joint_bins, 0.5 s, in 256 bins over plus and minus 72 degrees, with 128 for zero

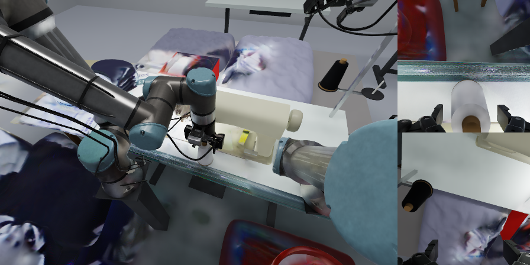R joints 76 -126 112 -103 -83 -14, 369 -286 426, 48 1 -88, -3 100 0, 88. L joints -3 -105 142 -127 -90 282, 117 57 81, 0 0 -100, 26 97 0, 76. Camera -269 11 664, 62 10 -78, 10 -99 -5

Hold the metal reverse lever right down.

128 144 130 148 126 90 255 125 123 117 133 132 124 178
